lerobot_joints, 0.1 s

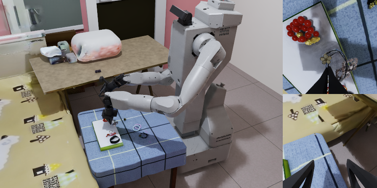R joints -6 -3 12 102 -36 -44 -55, 634 -210 164, 71 -34 -61, -43 -90 -1, 58. L joints 52 23 -70 -71 -29 19 81, 632 37 74, -3 -4 -100, -91 42 1, 2. Camera 948 1490 1322, -29 -77 -56, -94 35 0
{"right_j1.pos": -5.7, "right_j2.pos": -3.3, "right_j3.pos": 12.2, "right_j4.pos": 102.4, "right_j5.pos": -36.4, "right_j6.pos": -43.5, "right_j7.pos": -55.3, "right_grip.pos": 64, "left_j1.pos": 52.0, "left_j2.pos": 23.0, "left_j3.pos": -69.6, "left_j4.pos": -70.5, "left_j5.pos": -28.8, "left_j6.pos": 18.8, "left_j7.pos": 80.6, "left_grip.pos": 2}

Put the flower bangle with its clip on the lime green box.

{"right_j1.pos": -5.7, "right_j2.pos": -3.3, "right_j3.pos": 12.2, "right_j4.pos": 102.4, "right_j5.pos": -36.4, "right_j6.pos": -43.5, "right_j7.pos": -55.3, "right_grip.pos": 65, "left_j1.pos": 54.2, "left_j2.pos": 19.1, "left_j3.pos": -71.0, "left_j4.pos": -60.9, "left_j5.pos": -27.1, "left_j6.pos": 14.3, "left_j7.pos": 77.4, "left_grip.pos": 0}
